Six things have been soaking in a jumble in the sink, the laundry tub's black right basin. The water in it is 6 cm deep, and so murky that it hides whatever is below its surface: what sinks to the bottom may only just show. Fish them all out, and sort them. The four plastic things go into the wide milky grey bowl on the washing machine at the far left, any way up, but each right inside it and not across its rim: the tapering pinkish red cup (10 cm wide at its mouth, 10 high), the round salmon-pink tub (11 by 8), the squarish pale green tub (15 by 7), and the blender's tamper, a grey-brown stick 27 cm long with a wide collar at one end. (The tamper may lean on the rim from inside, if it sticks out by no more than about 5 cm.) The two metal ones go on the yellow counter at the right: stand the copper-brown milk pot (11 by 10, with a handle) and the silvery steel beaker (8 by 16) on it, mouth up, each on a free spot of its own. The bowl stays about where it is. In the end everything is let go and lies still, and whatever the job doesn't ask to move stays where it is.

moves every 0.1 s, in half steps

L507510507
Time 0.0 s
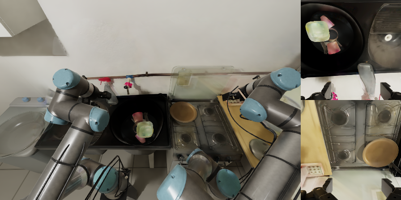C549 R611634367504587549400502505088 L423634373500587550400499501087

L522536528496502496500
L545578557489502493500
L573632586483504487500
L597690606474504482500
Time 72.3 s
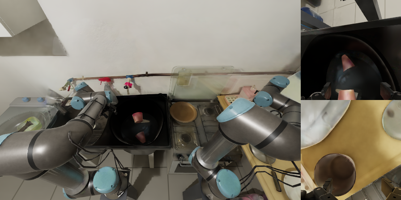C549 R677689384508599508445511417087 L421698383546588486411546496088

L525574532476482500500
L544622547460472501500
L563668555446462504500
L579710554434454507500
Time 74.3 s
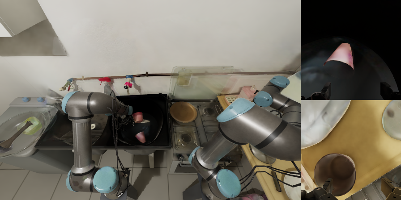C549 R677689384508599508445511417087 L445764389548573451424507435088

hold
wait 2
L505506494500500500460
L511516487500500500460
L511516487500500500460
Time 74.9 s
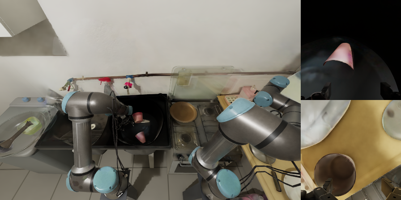C549 R677689384508599508445511417087 L446765389548573451424507435081

L517524483
L518528480500500500465
L517524485500500500479
L519526482498500500493
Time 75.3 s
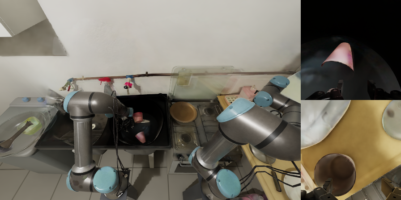C549 R677689384508599508445511417087 L447768387548573452424507435045

L518528480498500500493
L515524483
L516526481
L518528480
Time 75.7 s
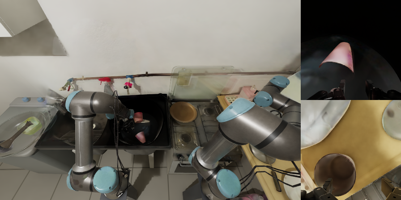C549 R677689384508599508445511417087 L449770385548573451424507435040

L517524483
L518526480
L518528480498500498500
L515524483
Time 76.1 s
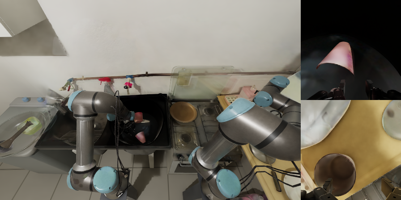C549 R677689384508599508445511417087 L451774383549572451424507435040

L519526482
L520528480
L522532478
L524534476
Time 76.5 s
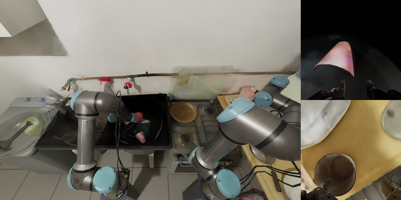C549 R677689384508599508445511417087 L453777381549572450424507435040

L526536474
L524534474
L522532476
L520530478
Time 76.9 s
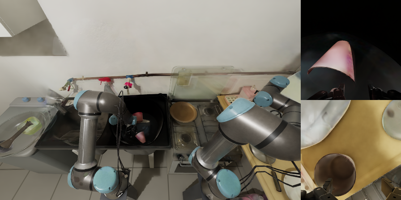C549 R677689384508599508445511417087 L456781378549572450424507435040

L519524482
L515520485
L511516487
L509512489
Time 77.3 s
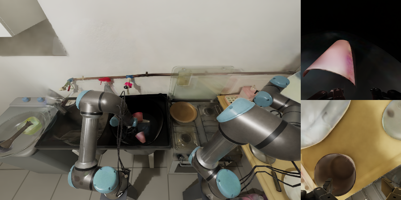C549 R677689384508599508445511417087 L458783377549572450424507435040

L507508491
L505506494
L504504496500500500460
L504504498500500500460
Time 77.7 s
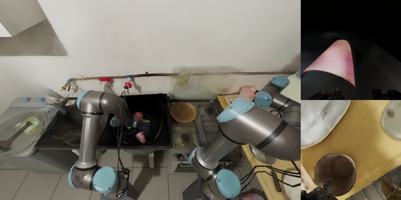C549 R677689384508599508445511417087 L458784376549572450424507435040

L502502498500500500460
hold
L502500498500500500472
L502500498500500500486
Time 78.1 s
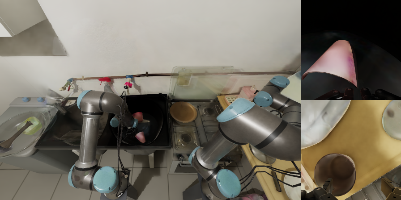C549 R677689384508599508445511417087 L458784376549572451425507435009

L500500498500500500492
L500500498500500500492
L500500498500500500492
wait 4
L500488500
L502476500
L504466500
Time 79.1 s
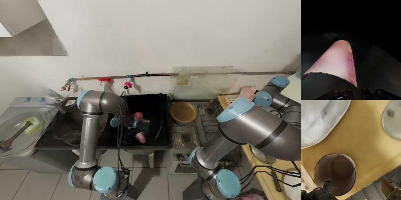C549 R677689384508599508445511417087 L459783375550571451425507435008

L506456502
L506452503
L506460503
L506458502
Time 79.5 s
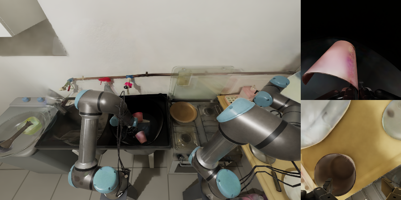C549 R677689384508599508445511417087 L459779376549571450425507435007

L506458502
L506454502
L506450502
L506448502
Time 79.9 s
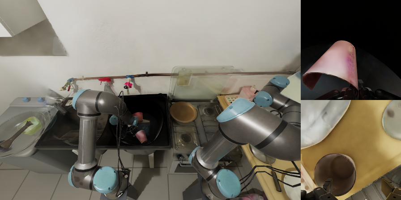C549 R677689384508599508445511417087 L460774376549571450425507435008

L506458502
L504470502
L502482502
L500490502
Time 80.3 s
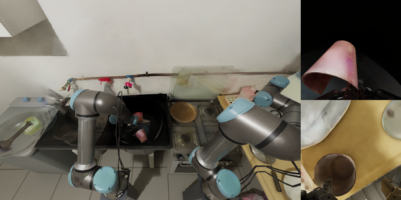C549 R677689384508599508445511417087 L461770376549572450425507435008

L500494502
L500496502
hold
hold
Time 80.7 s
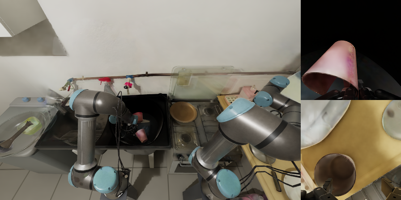C549 R677689384508599508445511417087 L461769376549572451425507435007

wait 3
L491490511504498500493
L465460537512492501493
L424412572526484500493
L370354605542474503493
L313296622557464505493
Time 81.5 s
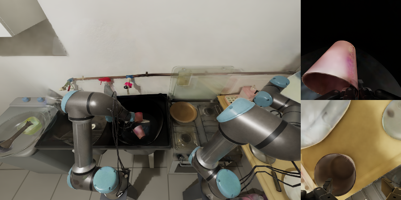C549 R677689384508599508445511417087 L453760383552576460428513431007

L337326598548468504493
L298290587555464510493
L346342557541472509493
L309304544549466514493
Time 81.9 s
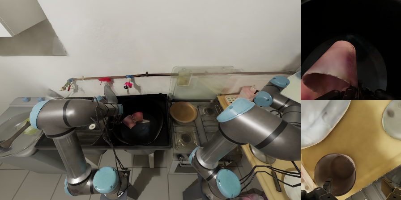C549 R677689384508599508445511417087 L432738394554583485438527426007

L352350526537474511493
L314310511545468516493
L358354502535476513493
L330322484541470517493
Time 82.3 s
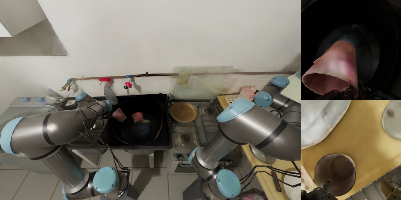C549 R677689384508599508445511417087 L412717397549587506445536425007

L322308464542468521493
L357344466534472517493
L366350457532474519493
L398384460525480516493
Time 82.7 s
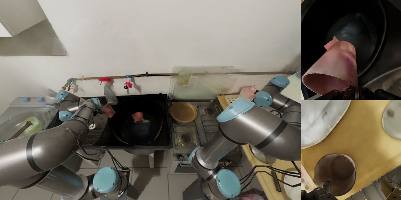C549 R677689384508599508445511417087 L394698393541588525451544425007

L429420470517486511493
L456450480511490507493
L477474488506494503493
L487488493
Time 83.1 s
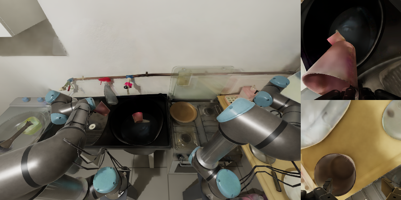C549 R677689384508599508445511417087 L388690391537588532453547425007

L494494497
L496498496
hold
hold
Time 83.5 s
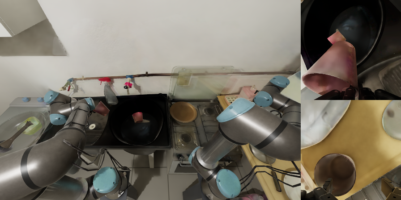C549 R677689384508599508445511417087 L387689390536587533454547425007

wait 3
L479502508502500504493
L414504523507494513493
L313510539516486527493
L191516543524476544493
L222514535521478538493
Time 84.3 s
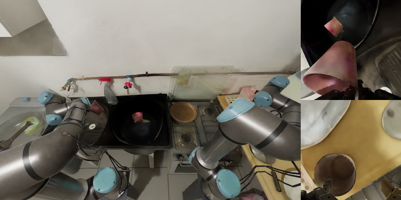C549 R677689384508599508445511417087 L368690394526588539453547425007

L283512520517484531493
L213518495517478541493
L276514490513482533493
L157524450514472551493
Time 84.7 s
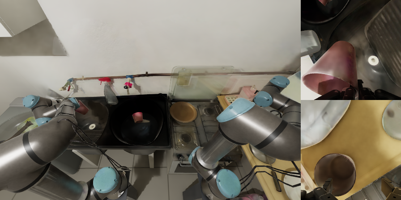C549 R677689384508599508445511417087 L337692395509588547452545425007

L223520450511478541493
L288516457507482532493
L207524406506474546493
L271520418503480536493
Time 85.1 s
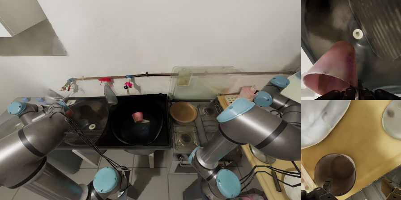C549 R677689384508599508445511417087 L305694388490586550452540422007

L168532347502468552493
L238526369501474542493
L303522396500480530493
L260528339497474538493
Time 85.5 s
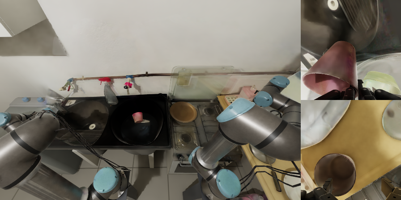C549 R677689384508599508445511417087 L273697374470582549455533417007

L319524372496480530493
L270532310493472541493
L323526348492478531493
L317528322491476533493
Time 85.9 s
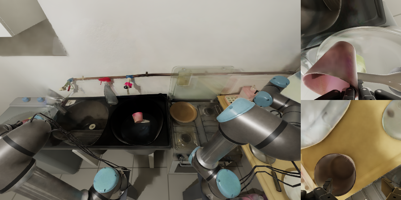C549 R677689384508599508445511417087 L252700358455578545458526413007

L351524344492480527493
L392518380494486521493
L429514422495490512493
L462508457497494506493
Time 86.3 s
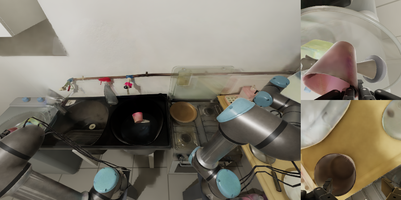C549 R677689384508599508445511417087 L235703340444573538463519409007

L480506480
L491504491
L496502496
hold
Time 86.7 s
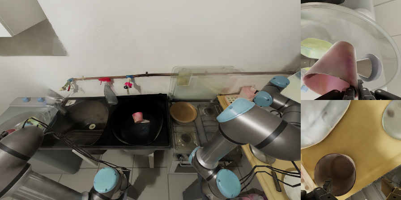C549 R677689384508599508445511417087 L233703338443573537464518408007

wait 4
L502512500500502500493
L502524498
L502536496500504500493
L503544492500506500493
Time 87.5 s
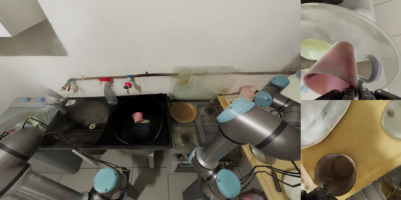C549 R677689384508599508445511417087 L233705338443573537463518409007

L503548492
L503550494
L502550496
L502550496
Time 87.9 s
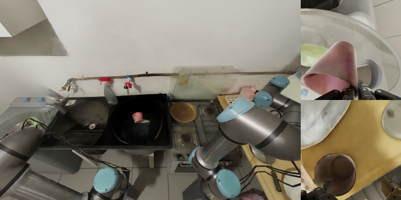C549 R677689384508599508445511417087 L233710337444573538462518409007

L502550498
L502552498
L502542498
L502538498
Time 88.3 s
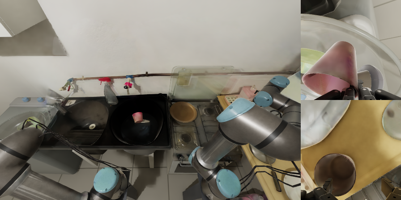C549 R677689384508599508445511417087 L233716337444573538461518409007

L502534498
L500530498
L500524498
L500518500
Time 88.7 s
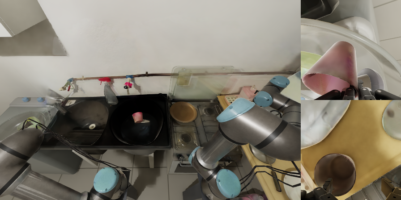C549 R677689384508599508445511417087 L233720337444573538461518409007

L502514500
L502508500500500500525
L502506500500500500525
L502504500500500500525
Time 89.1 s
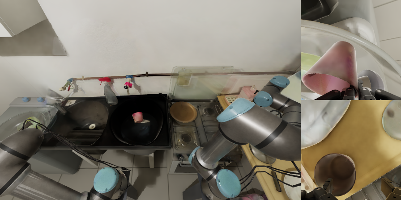C549 R677689384508599508445511417087 L233721337444573538461518409012

L502504500500500500525
L502502500500500500515
hold
hold
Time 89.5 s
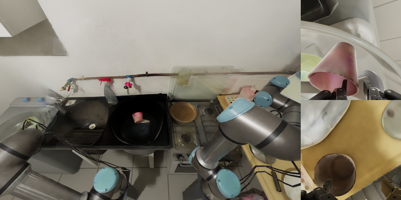C549 R677689384508599508445511417087 L233721337444573538461518409032

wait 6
L506490496
L511482491
L519472486
L523466482
L526462480
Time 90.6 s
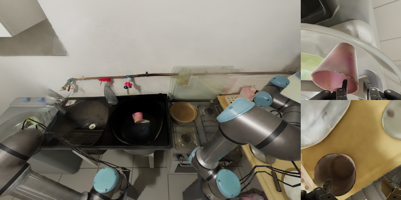C549 R677689384508599508445511417087 L235719336444573538461518409032

L521470482
L515466487500500500522
L507462491500500500522
L504458496500500500522
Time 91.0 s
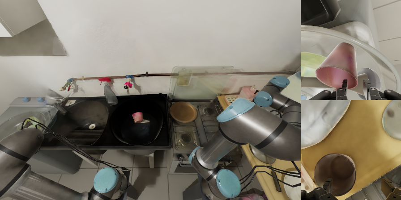C549 R677689384508599508445511417087 L237715334444573538461518409038

L502452496500500500522
L502450498500500500510
L500458498
L500468498
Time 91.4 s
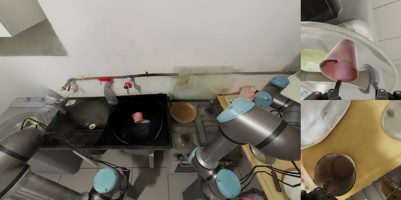C549 R677689384508599508445511417087 L238710334444573538461518409054

L498480498
L498488498
L498492498
L498494498
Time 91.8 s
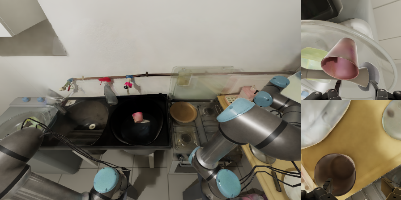C549 R677689384508599508445511417087 L238709334444573538461518409054

L500496500
hold
hold
hold
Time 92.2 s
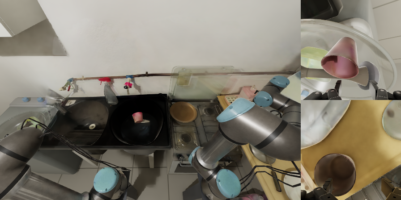C549 R677689384508599508445511417087 L238708334444573538461518409054

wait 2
L505504510
L519506535498502498500
L540512573498504496500
L570516621497506492500
L604520668495508490500
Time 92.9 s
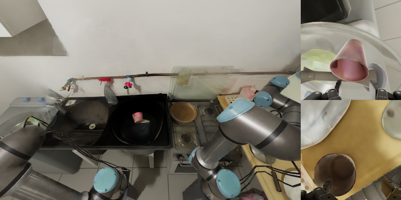C549 R677689384508599508445511417087 L242709342445574539460517410054

L644526709493512489500
L621522673493510491500
L652526694493510489500
L688528711491512489500
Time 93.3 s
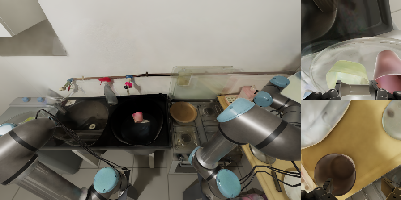C549 R677689384508599508445511417087 L257712364450578539457517411054

L659524672493510491500
L700526692489512491500
L654520640492510495500
L702524662490512495500
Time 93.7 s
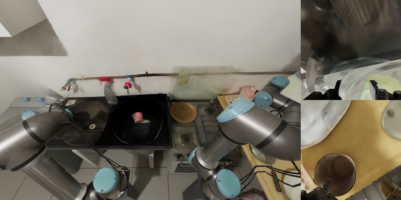C549 R677689384508599508445511417087 L278715386455581538454515413054

L751526676488514497500
L712522643490512497500
L759524651488514499500
L695518606492512499500
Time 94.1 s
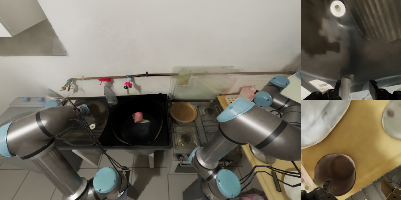C549 R677689384508599508445511417087 L302717403458583537450513414054

L742518611490514501500
L685514579492512503500
L736516585492514505500
L779516579491518507500
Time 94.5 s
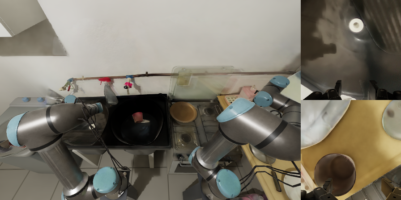C549 R677689384508599508445511417087 L328719416459584536445509417054

L732512561493514507500
L767512552493518509500
L782510537495520512500
L727508524497516510500
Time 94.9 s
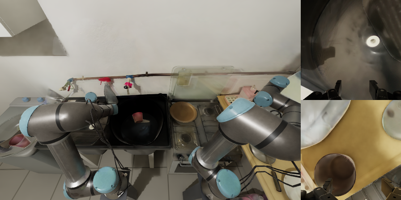C549 R677689384508599508445511417087 L359720424459584537439505421054

L746506510499518514500
L750504496501520516500
L761500483503524518500
L705500481503520514500
